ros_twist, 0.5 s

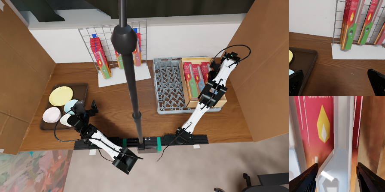R 373 -523 176, 17 -1 -99, -4 -100 0, 54. L 223 337 200, 99 6 -13, 7 -99 12, 91. Camera -186 -19 976, 49 -1 -87, -4 -100 -1

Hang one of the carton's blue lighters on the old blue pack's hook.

right_twist: {linear: {x: -0.002, y: -0.001, z: -0.005}, angular: {x: 0.01, y: 0.02, z: -0.02}}
right_gripper: {position: 0.039}
left_twist: {linear: {x: 0.000, y: 0.000, z: 0.000}, angular: {x: 0.00, y: 0.00, z: 0.00}}
left_gripper: {position: 0.091}
